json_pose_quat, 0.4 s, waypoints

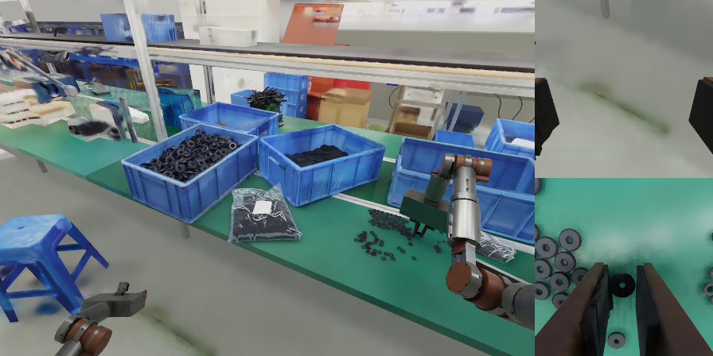R 776 -508 31, 14 -14 -98, -69 -72 0, 13. L 665 461 -161, 74 1 -67, 2 -100 0, 72. Base. Camera 144 2 633, 85 0 -53, 0 -100 0
{"right": {"position": [0.776, -0.508, 0.031], "rotation": [0.038, 0.924, -0.370, 0.090], "gripper": 0.013}, "left": {"position": [0.665, 0.461, -0.161], "rotation": [0.003, -0.914, -0.008, -0.406], "gripper": 0.072}, "base": [0.000, 0.000, 0.000]}

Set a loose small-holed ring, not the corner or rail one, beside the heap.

{"right": {"position": [0.804, -0.534, 0.017], "rotation": [0.036, 0.930, -0.353, 0.090], "gripper": 0.011}, "left": {"position": [0.666, 0.462, -0.160], "rotation": [0.003, -0.914, -0.008, -0.407]}, "base": [0.000, 0.000, -0.001]}
